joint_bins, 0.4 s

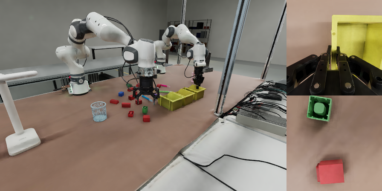R joints 1 43 11 -77 -9 120 -120, 728 -400 116, 0 0 -100, 70 71 0, 85. L joints -20 49 -7 -77 9 138 -25, 716 206 70, 15 -8 -99, -6 -100 7, 10. Camera 1295 -925 505, -69 61 -40, 66 75 0

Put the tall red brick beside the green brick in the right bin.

128 128 128 128 128 128 128 255 128 128 128 127 128 128 128 1
